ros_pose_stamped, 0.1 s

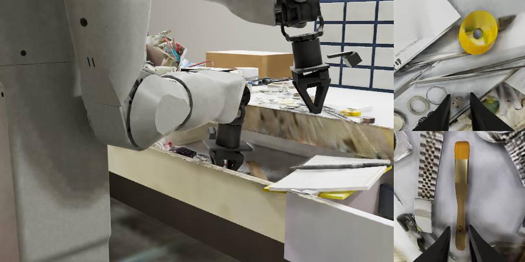R 469 26 -175, -3 12 -99, 86 -49 -9, 22. L 548 -164 13, 13 -14 -98, -72 -69 0, 23. Camera -344 -727 186, 68 70 -21, 72 -69 0
right_pose: {position: {x: 0.4686, y: 0.0261, z: -0.1751}, orientation: {x: -0.864, y: -0.499, z: -0.018, w: 0.061}}
right_gripper: {position: 0.0217}
left_pose: {position: {x: 0.5475, y: -0.1644, z: 0.0131}, orientation: {x: 0.916, y: -0.390, z: 0.088, w: 0.039}}
left_gripper: {position: 0.0230}

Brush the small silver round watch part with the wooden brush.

right_pose: {position: {x: 0.4676, y: 0.0251, z: -0.1578}, orientation: {x: -0.864, y: -0.499, z: -0.018, w: 0.058}}
right_gripper: {position: 0.0216}
left_pose: {position: {x: 0.5471, y: -0.1627, z: 0.0277}, orientation: {x: 0.916, y: -0.389, z: 0.089, w: 0.036}}
left_gripper: {position: 0.0245}
